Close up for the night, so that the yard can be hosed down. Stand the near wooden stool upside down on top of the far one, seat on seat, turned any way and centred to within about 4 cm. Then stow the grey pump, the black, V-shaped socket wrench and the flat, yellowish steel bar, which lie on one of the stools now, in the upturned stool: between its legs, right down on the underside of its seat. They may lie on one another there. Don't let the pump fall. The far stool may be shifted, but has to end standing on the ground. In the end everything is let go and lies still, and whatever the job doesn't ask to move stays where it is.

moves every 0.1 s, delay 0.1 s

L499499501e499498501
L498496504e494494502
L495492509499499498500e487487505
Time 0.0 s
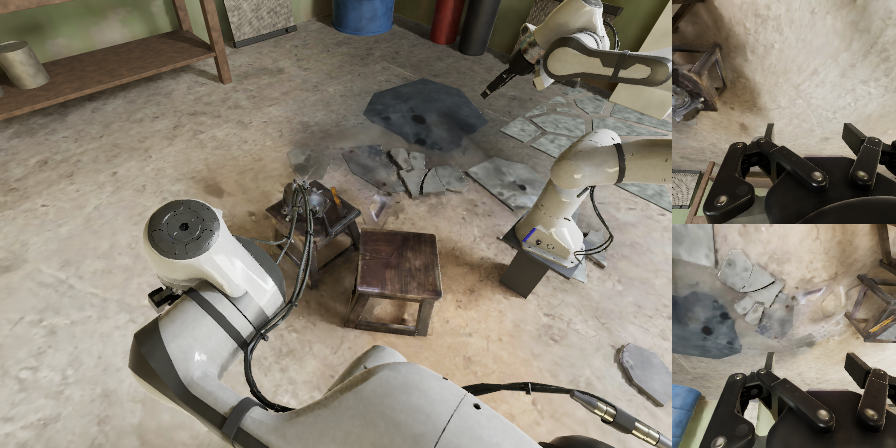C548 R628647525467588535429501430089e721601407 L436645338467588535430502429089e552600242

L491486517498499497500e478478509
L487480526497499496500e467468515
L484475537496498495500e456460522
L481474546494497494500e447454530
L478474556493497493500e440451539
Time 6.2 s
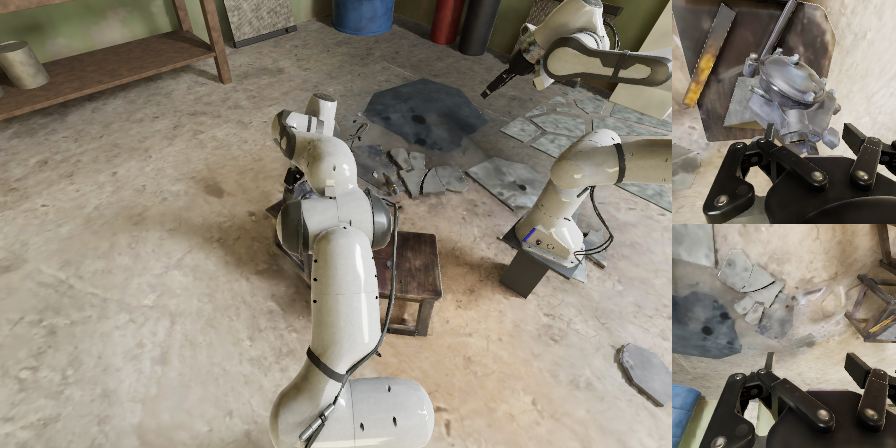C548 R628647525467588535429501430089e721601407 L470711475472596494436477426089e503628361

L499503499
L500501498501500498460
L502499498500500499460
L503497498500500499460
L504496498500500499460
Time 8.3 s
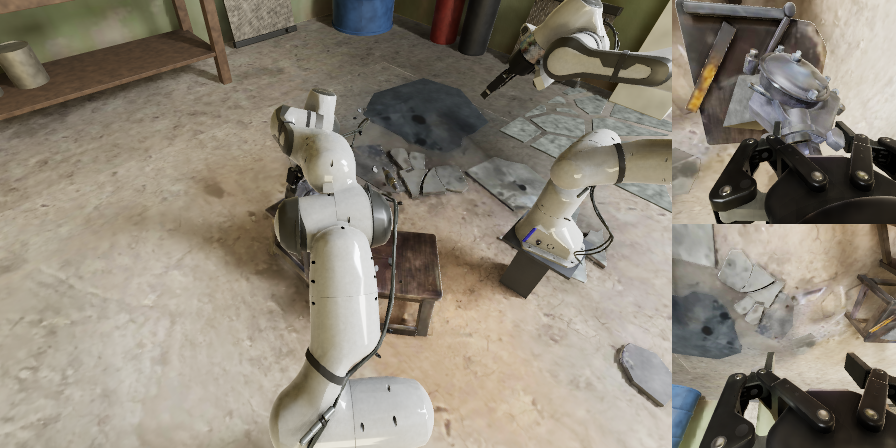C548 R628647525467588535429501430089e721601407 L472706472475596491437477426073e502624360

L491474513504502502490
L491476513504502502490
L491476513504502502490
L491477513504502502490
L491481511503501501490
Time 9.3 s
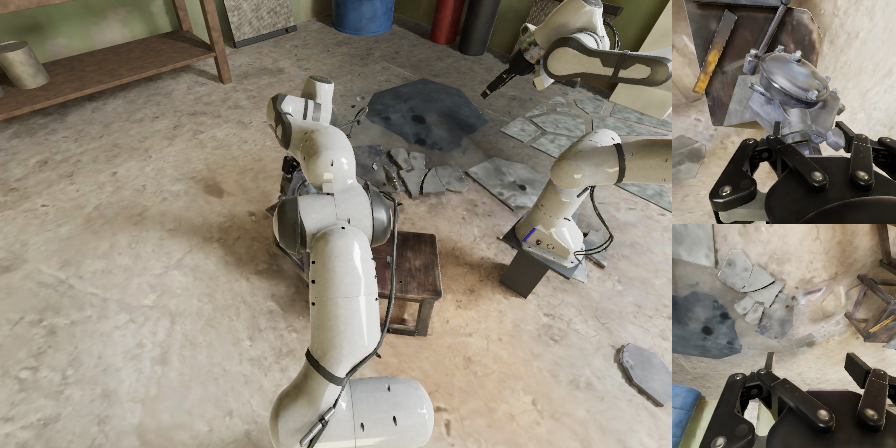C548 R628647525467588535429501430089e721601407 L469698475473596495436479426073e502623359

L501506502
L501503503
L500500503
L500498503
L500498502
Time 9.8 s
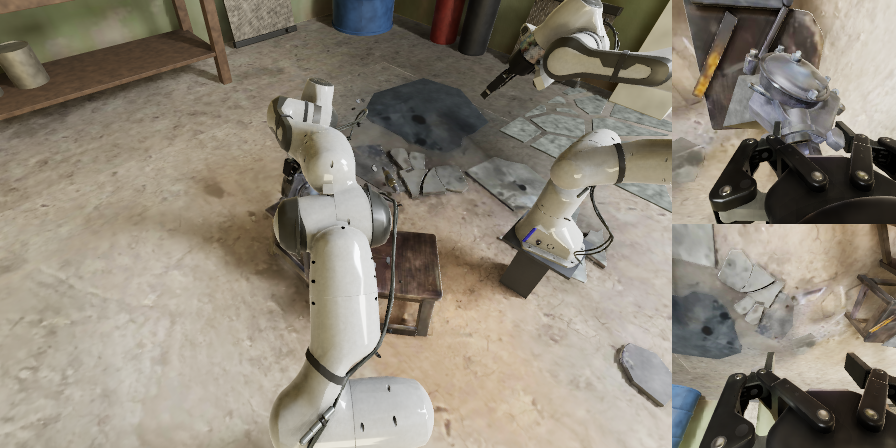C548 R628647525467588535429501430089e721601407 L469700475474596494436478426073e502624360

hold
hold
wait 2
L495499495500503501490
L490497492500505501490
L481495485500509501490
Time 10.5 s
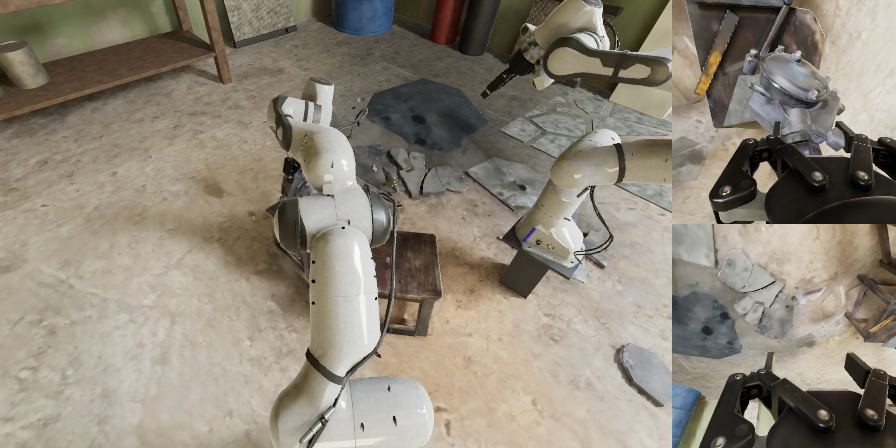C548 R628647525467588535429501430089e721601407 L469699476474596495435479427073e502624359

L474492478500513500490
L467488468500516500490
L462485460500519500490
L472486462499515500490
L475486459499516500490
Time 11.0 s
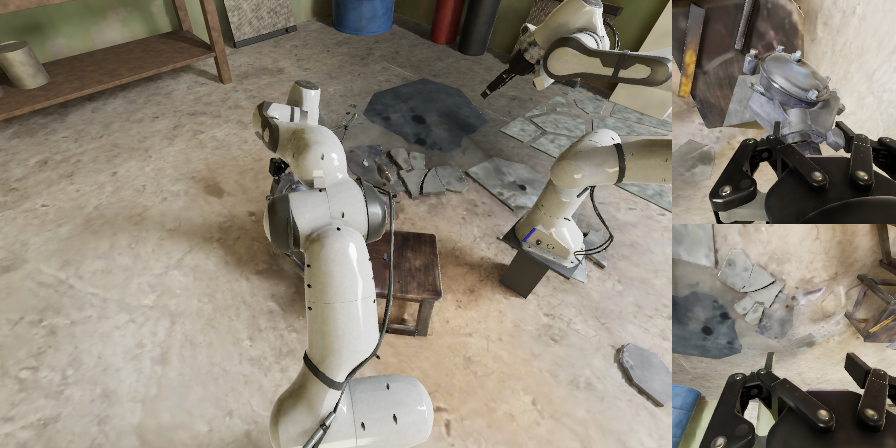C548 R628647525467588535429501430089e721601407 L460699474473596500426480436073e499618356

L478488458499519500490
L487491465500516500490
L484491462500518500490
L481491461500519500490
L486492466500517500490
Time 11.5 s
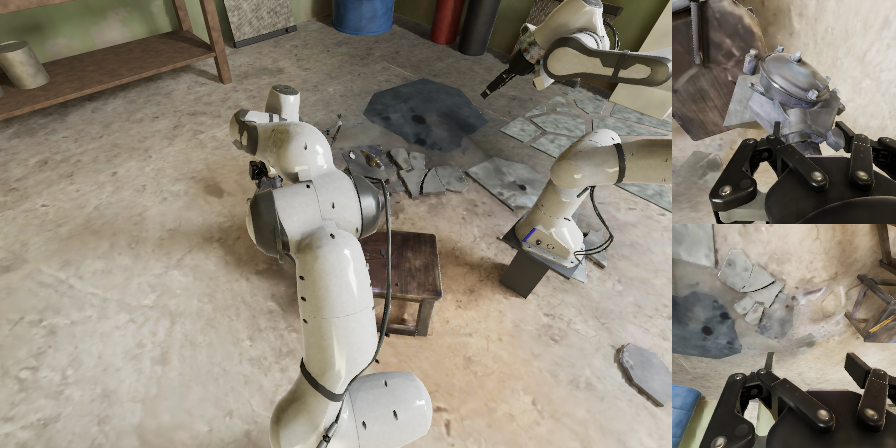C548 R628647525467588535429501430089e721601407 L447696464473596504415478451073e495607348

L482491463500518500490
L480491462501520500490
L486492467501517499490
L484494465501518499490
L482496464501519499490
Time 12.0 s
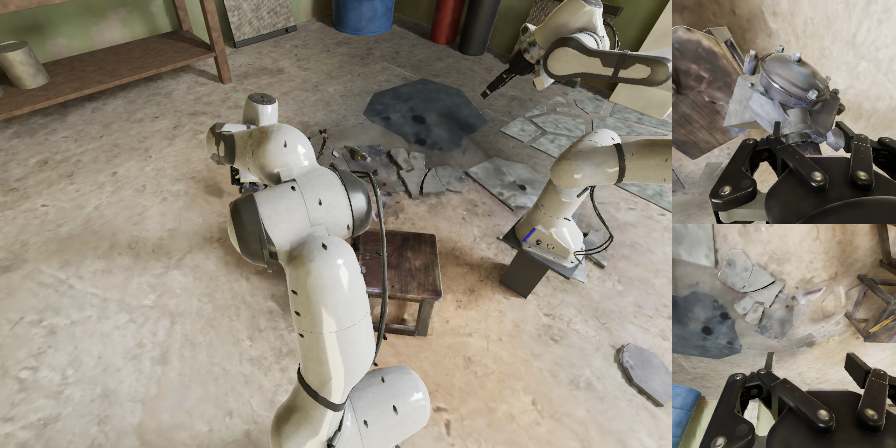C548 R628647525467588535429501430089e721601407 L436695456474596509407478470073e490600341

L490497470502516499490
L489503469502517498490
L489509469502519498490
L495508474502516498490
L495516475502516498490
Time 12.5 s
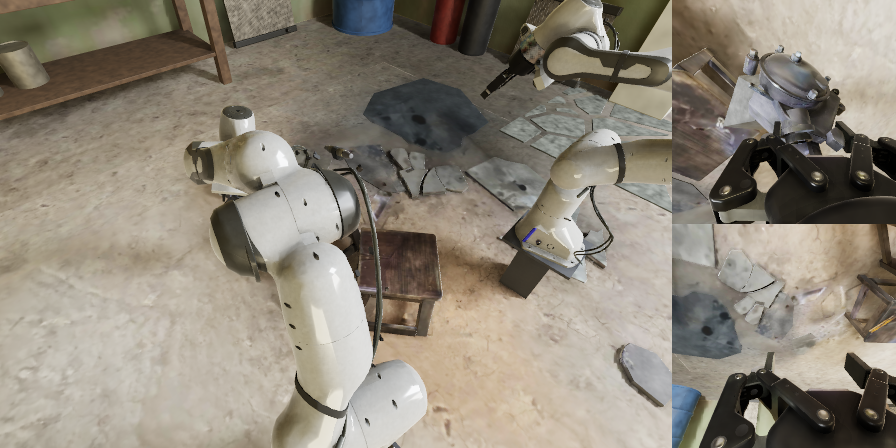C548 R628647525467588535429501430089e721601407 L423697446477596513403478491073e485596335

L496521477502516498490
L499522481502516498490
L500529484502515498490
L501535488503514498490
L503536492503512498490
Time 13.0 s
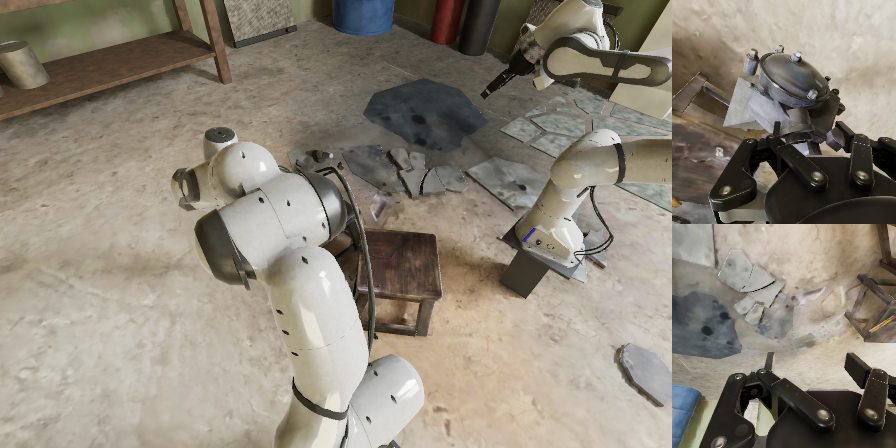C548 R628647525467588535429501430089e721601407 L416707439480597516403478509073e480597333

L505540494503511498490
L506542496503511498490
L507539498503510498490
L507540499503509498490
L508541499503509499490
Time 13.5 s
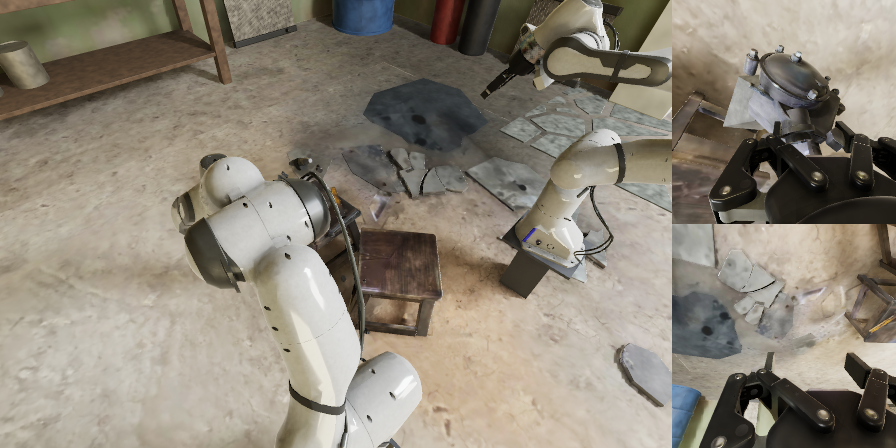C548 R628647525467588535429501430089e721601407 L413723436483597519405479522073e474603336

L508537500503508499490
L508538501503508499490
L508539503503508499490
L507536504503507499490
L506538505503507499490
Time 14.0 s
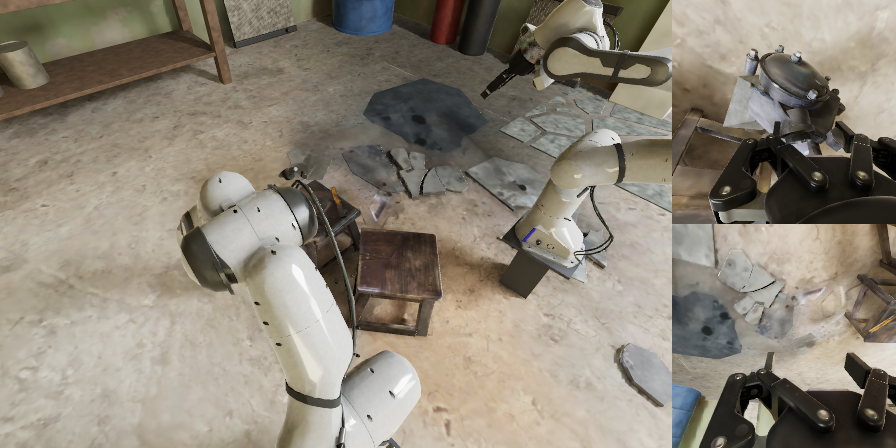C548 R628647525467588535429501430089e721601407 L413740434485597520407479531073e469611339

L506540506503507499490
L507537507503506499490
L508540507503506499490
L509541508503506499490
L510536508503505498490
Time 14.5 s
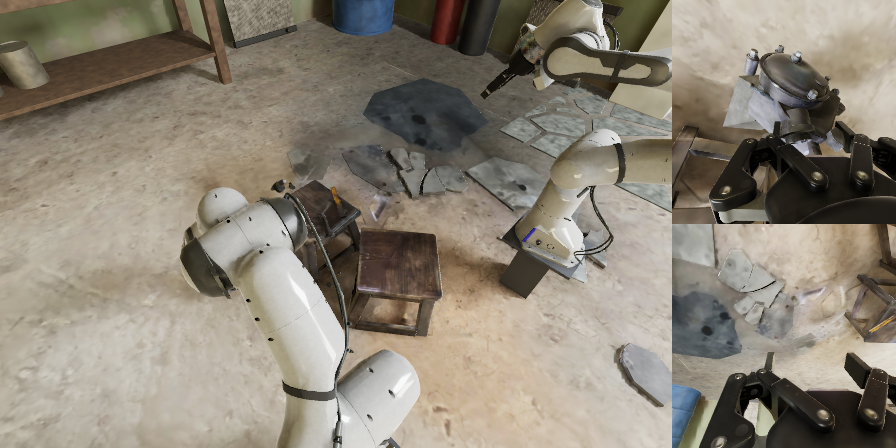C548 R628647525467588535429501430089e721601407 L411754434486597521409479536073e465620343

L510536507503504498490
L510537507503504498490
L510533507503503498490
L510530507504502498490
L511523507504501498490
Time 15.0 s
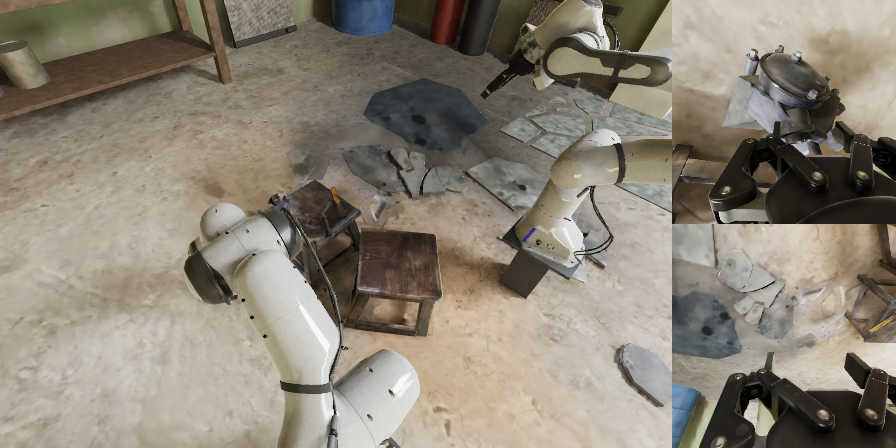C548 R628647525467588535429501430089e721601407 L411771434487597521411479541073e461633346

L511518507504501498490
L512512506503501499490
L512508505503501499490
L512505504503501498490
L513503504503501498490
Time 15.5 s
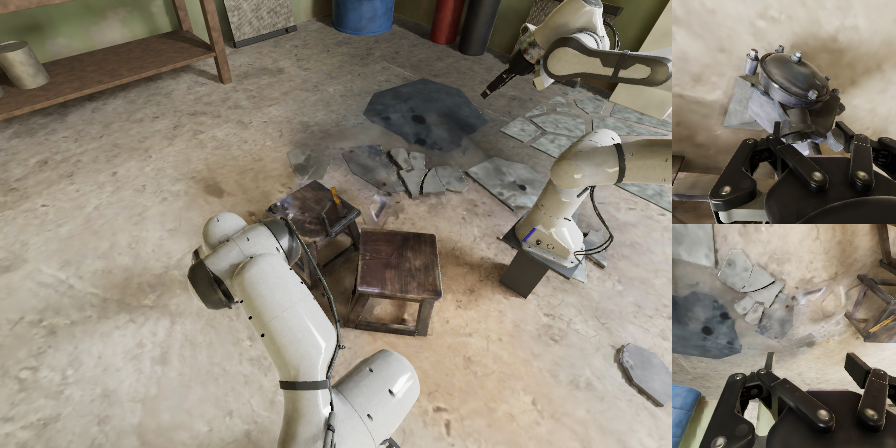C548 R628647525467588535429501430089e721601407 L411779435487597522411479541073e460640348

L513502503503501498490
L514501503502501498490
L514501502502500498490
L514501502502500498490
L515502502502500498490
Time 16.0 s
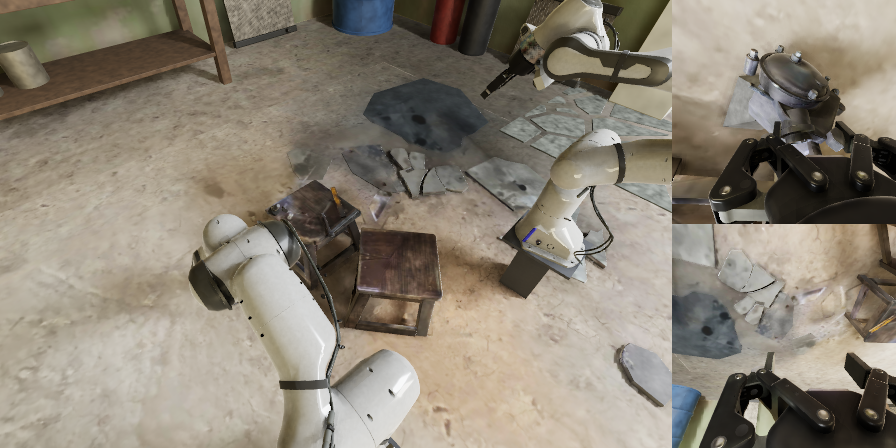C548 R628647525467588535429501430089e721601407 L410780436487597522411479541073e460641348

L515503501502500498490
L515502501502500498490
L515502501502500498490
L515502501502500498516
L515502501502500498516
L515503501502500498516
L515507495500500497510
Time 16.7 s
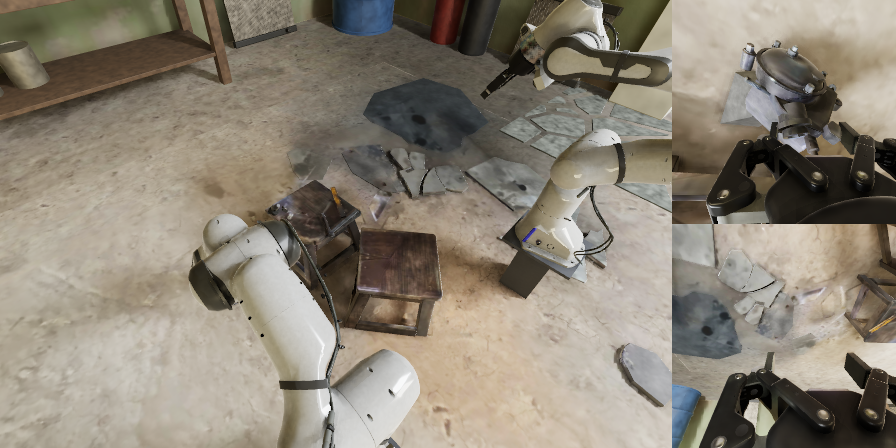C548 R628647525467588535429501430089e721601407 L410778438486596525412477541084e460641348

L513514486498499497500
L510517483497499497500
L506513486498499498500
L503508493
L502505497
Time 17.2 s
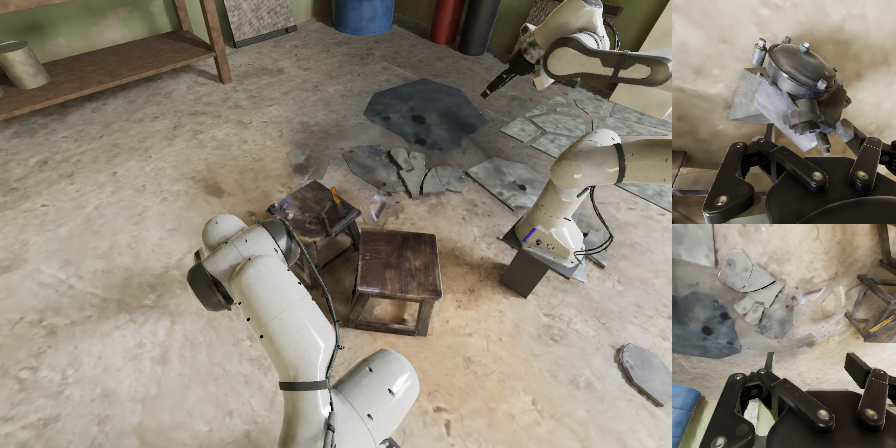C548 R628647525467588535429501430089e721601407 L413779437488596524411479541089e460641347

L502505497
L502505497
L502498495
L503491494
L504480491
L506469488
L507460486
